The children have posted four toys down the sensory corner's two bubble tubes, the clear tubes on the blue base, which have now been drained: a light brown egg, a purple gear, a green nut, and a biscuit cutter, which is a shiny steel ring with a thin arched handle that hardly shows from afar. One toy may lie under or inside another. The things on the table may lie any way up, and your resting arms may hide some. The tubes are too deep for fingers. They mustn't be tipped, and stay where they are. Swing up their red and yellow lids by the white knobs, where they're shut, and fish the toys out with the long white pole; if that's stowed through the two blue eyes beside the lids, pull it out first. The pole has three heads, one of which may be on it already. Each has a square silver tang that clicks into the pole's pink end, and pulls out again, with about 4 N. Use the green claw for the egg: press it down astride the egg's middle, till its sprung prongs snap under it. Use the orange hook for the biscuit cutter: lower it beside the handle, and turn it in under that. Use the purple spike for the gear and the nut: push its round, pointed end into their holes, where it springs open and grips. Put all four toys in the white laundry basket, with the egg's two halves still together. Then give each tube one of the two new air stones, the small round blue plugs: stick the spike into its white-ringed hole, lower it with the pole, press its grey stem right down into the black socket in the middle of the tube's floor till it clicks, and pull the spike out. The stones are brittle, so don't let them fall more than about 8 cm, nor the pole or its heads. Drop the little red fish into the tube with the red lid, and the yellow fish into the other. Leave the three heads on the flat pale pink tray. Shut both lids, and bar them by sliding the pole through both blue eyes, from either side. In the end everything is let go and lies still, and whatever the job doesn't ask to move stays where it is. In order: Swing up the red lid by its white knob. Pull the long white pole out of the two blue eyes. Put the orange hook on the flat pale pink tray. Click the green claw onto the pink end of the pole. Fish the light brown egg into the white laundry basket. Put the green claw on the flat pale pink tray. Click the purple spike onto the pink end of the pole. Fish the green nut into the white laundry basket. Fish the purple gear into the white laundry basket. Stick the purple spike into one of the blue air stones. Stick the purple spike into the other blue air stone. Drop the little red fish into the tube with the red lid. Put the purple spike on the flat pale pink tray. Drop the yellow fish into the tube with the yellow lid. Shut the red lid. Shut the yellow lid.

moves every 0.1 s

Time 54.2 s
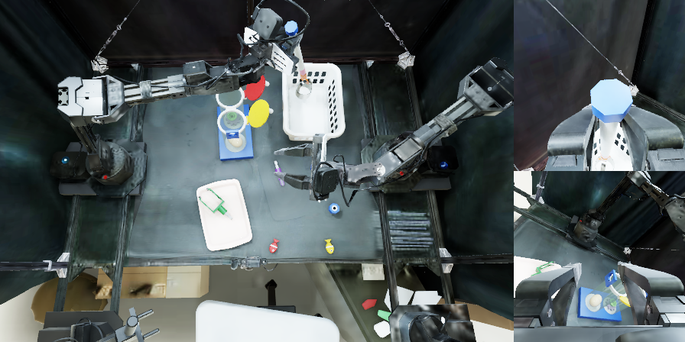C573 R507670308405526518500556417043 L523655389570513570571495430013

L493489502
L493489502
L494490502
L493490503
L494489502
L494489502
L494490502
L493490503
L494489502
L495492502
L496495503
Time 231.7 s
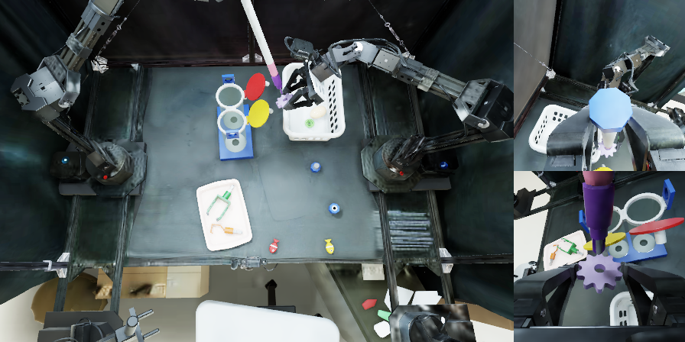C573 R514686357426563477501466406050 L495618383597522506513464408014

R501506497 L499496499
R500505498 L499496498
R500504498 L499497499
R499502499 L499496499
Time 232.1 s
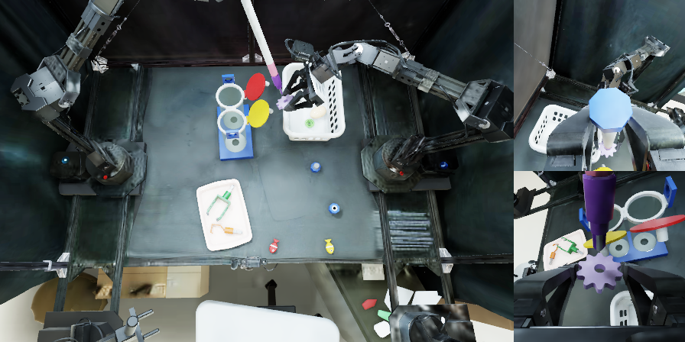C573 R514687357425562477501466406050 L495618383597522506513464408014

R499502499 L498497499
R499503498 L498497499
R499503499 L499498500
R499502499 L498496499
R499503498 L499497499
R499502499 L498496499
R499502499 L499497499
R499503498 L499497499
R499503498 L499497499
R499503498 L498497499
R508508508502502492490 L498496499
R517514518503505484490 L499497499
R522517525504507480490 L499496499
R522518527505507479490 L499498499
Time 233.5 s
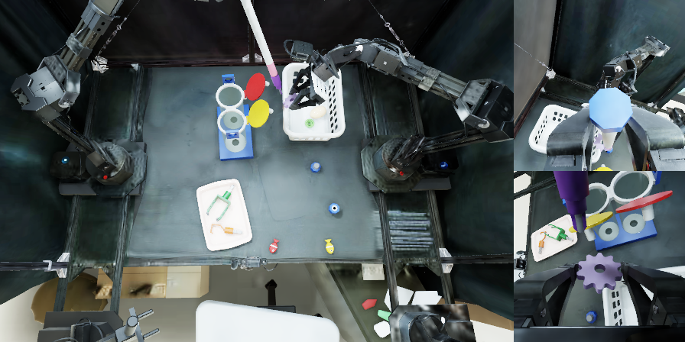C573 R520691361437575483490470405050 L495618383597522506513464408014

R522524528506508478490 L499497498
R521529527506508478490 L499497499
R512520520504505485490 L499496499
R511522517503504486490 L499497499
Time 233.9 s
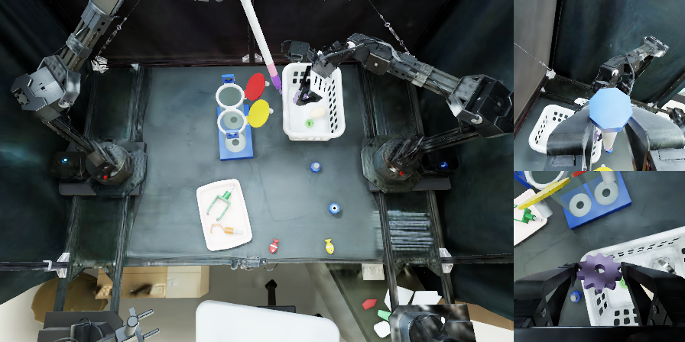C573 R527699369454588492476479405050 L495618383597522506513464408014

R513527518504505484490 L498497499
R511524516503504486490 L499496499
R510525516503504486490 L499496499
R512529518504505484490 L499496499
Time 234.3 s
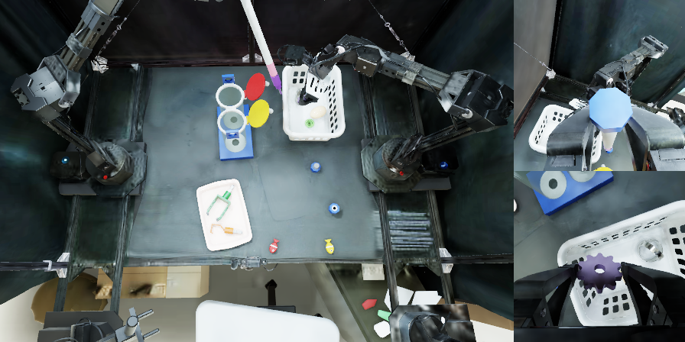C573 R531708374470595498467487406050 L495618383597522506513464408014

R510525515503504486490 L499497499
R508528512503502490490 L499497499
R507534509502502492490 L499497499
R508542507502502492490 L499496499
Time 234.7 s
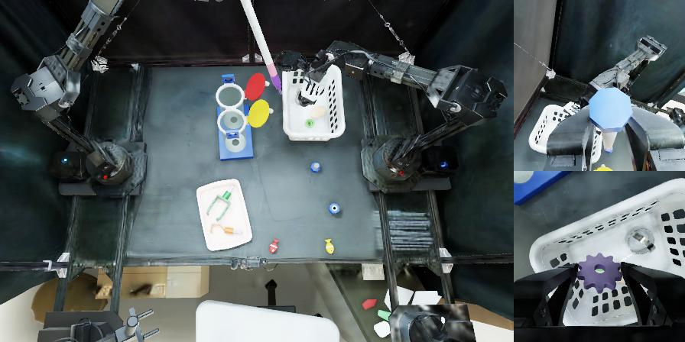C573 R534718378481598502462495408050 L495618383597522506513464408014

R507532505501501493490 L498497499
R504533502501500496490 L499497499
R502538500 L499497499
R501543499 L499497498
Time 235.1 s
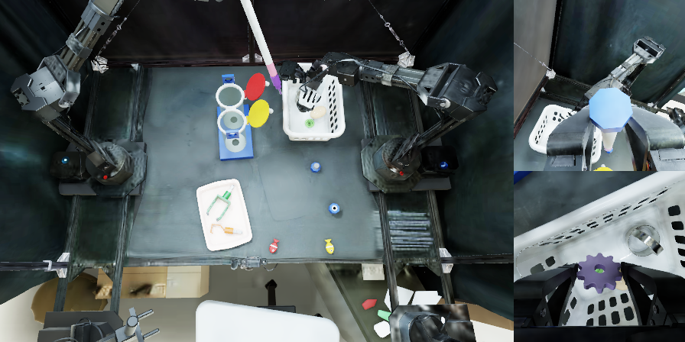C573 R535730379484599503461497408050 L495618383597522506513464408014

R501530499 L499497499
R502527499 L499497498
R502526499 L499497499
R502527498 L499497498
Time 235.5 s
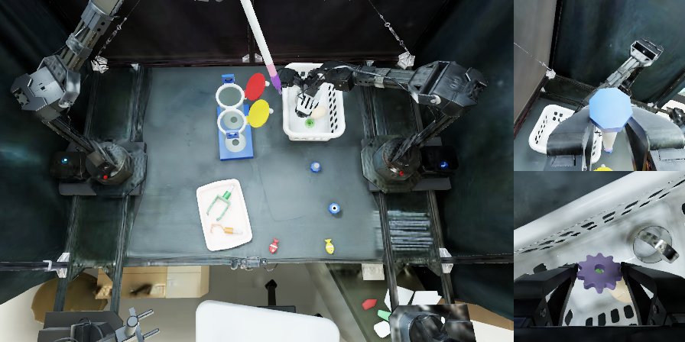C573 R535738379484599503461497408050 L495618383597522506513464408014

R502523498 L498497499
R502520498 L499498499
R502516499 L499497499
R502513499 L499497499
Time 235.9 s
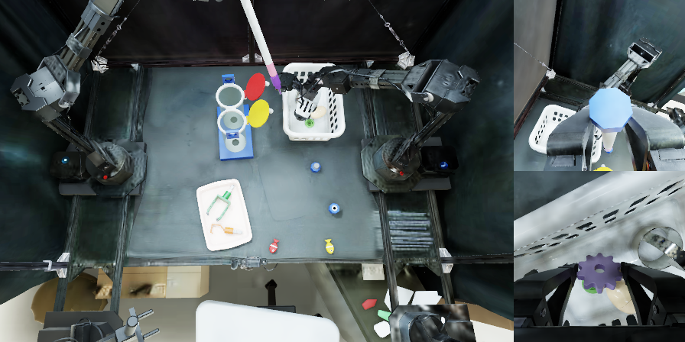C573 R535743379484599503461497408050 L495618383597522506513464408014

R502512499 L498497499
R502512499 L499498499
R502512499 L499498499
R503511499 L499497499
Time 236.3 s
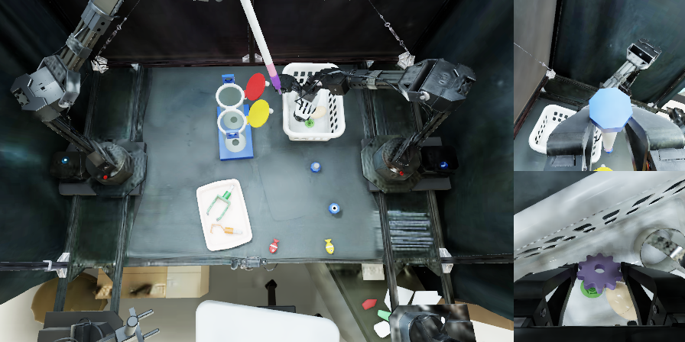C573 R535746379484599503461497408050 L495618383597522506513464408014

R502511499 L499497499
R502509499 L499498499
R503507499499499498514 L499498499
R503505499499500498511 L499498499
